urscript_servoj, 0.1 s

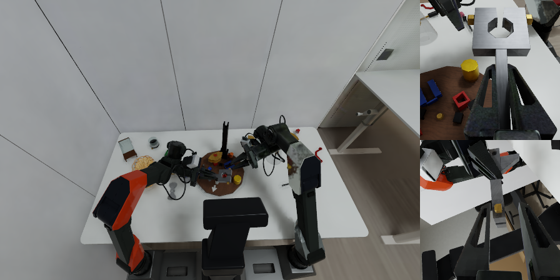R joints 17 125 -117 83 72 14, 297 -75 184, -30 91 -30, -19 -36 -91, 26. L joints -29 106 -65 -4 -67 37, 259 11 167, -19 -96 -22, -98 20 0, 10. Camera -75 21 831, 62 0 -79, -3 -100 -2
servoj([0.3021, 2.1856, -2.0447, 1.4404, 1.2628, 0.2419]) # right
rq_move(183) # right
servoj([-0.5146, 1.8557, -1.1331, -0.0761, -1.1640, 0.6457]) # left
rq_move(228) # left

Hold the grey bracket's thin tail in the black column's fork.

servoj([0.3172, 2.1688, -1.9730, 1.4027, 1.2977, 0.1659]) # right
rq_move(181) # right
servoj([-0.5157, 1.8609, -1.1262, -0.0717, -1.1695, 0.6431]) # left
rq_move(255) # left
